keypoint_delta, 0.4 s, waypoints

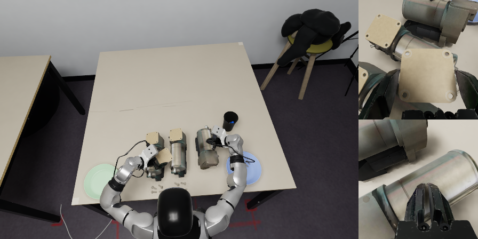R 130 1029 494, -68 65 33, 43 0 90, 4. L -97 974 388, 72 55 43, 50 2 -87, 70. Camera 1174, -2 85 52, 100 2 0

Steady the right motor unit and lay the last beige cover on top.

R501506500499504493504505500 L670475546454541457526546398
